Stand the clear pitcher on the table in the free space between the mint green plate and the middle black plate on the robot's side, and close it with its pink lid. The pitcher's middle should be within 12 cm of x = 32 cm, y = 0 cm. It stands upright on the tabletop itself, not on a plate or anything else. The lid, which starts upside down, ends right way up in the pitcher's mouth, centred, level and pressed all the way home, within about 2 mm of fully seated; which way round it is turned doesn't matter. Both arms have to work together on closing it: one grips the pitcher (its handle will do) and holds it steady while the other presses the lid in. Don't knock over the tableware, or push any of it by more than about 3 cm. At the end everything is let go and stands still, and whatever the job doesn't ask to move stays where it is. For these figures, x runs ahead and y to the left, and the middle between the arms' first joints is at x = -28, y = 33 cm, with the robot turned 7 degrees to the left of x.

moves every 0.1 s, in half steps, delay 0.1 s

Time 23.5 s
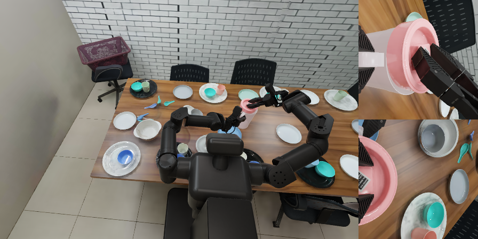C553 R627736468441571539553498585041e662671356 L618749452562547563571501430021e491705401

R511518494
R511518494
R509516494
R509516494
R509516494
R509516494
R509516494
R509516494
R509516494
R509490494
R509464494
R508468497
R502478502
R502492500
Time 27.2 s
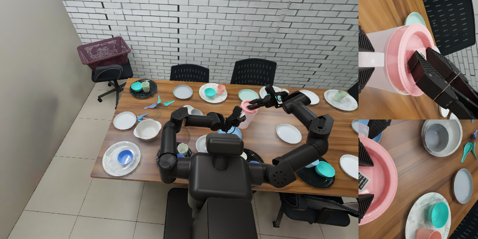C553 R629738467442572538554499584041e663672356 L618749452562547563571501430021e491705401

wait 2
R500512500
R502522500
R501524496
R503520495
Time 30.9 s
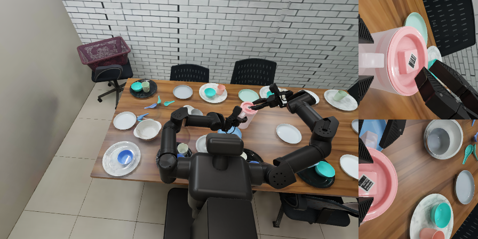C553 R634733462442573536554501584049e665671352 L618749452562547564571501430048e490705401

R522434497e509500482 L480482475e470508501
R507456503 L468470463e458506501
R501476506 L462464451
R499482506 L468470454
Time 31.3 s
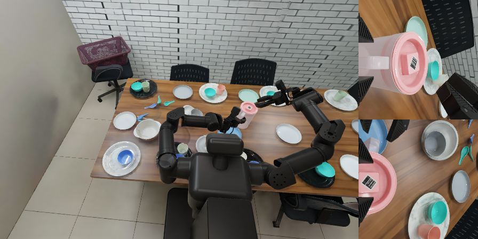C553 R638725460442573537554500584049e666671349 L612746447561547564572501431049e485706401

R499482506 L478476465
R499482506 L489486481
R499484506 L499494492
R499488506
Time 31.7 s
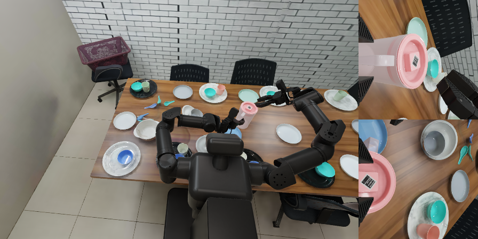C553 R638724461442572537554500584049e666670349 L608742442561547564572501430049e479705401

R499492504
R498494502
hold
hold
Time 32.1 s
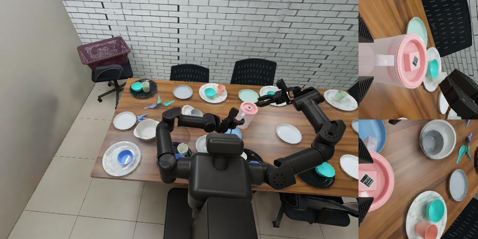C553 R638723461442572538554499584049e666670349 L608742442561547564572501430049e479705401

hold
hold
hold
hold
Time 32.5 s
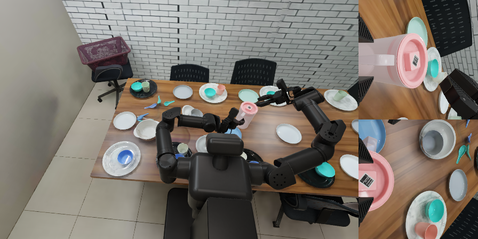C553 R638723461442572538554499584049e666670349 L608742442561547564572501430049e479704401

hold
hold
hold
hold
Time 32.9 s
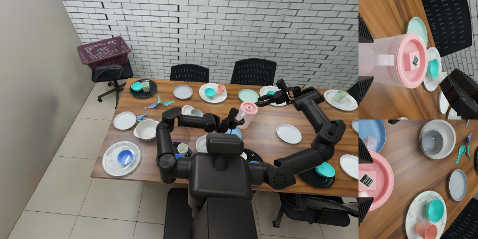C553 R638723461442572538554499584049e666670349 L608742442561547564572501430049e479704401

hold
hold
hold
hold
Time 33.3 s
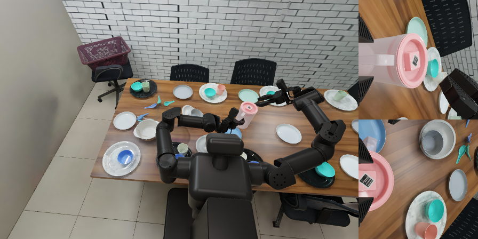C553 R638723461442572538554499584049e666670349 L608742442561547564572501430049e479704401

done
